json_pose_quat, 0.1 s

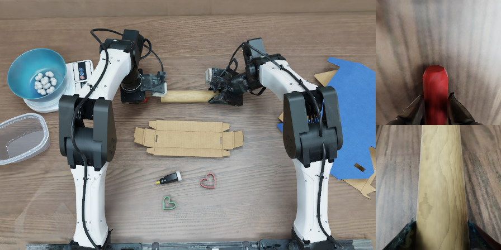R 454 -51 21, 0 72 -69, 100 -1 -1, 36. L 453 181 17, -3 1 -100, -100 -9 3, 16. Camera 26 22 900, 36 0 -93, -2 -100 -1
{"right": {"position": [0.454, -0.051, 0.021], "rotation": [0.280, -0.654, -0.647, -0.275], "gripper": 0.036}, "left": {"position": [0.453, 0.181, 0.017], "rotation": [0.007, 0.737, -0.675, -0.014], "gripper": 0.016}}

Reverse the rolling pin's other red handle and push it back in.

{"right": {"position": [0.452, -0.050, 0.021], "rotation": [0.285, -0.654, -0.646, -0.272], "gripper": 0.026}, "left": {"position": [0.451, 0.171, 0.022], "rotation": [0.005, 0.709, -0.705, -0.014], "gripper": 0.000}}
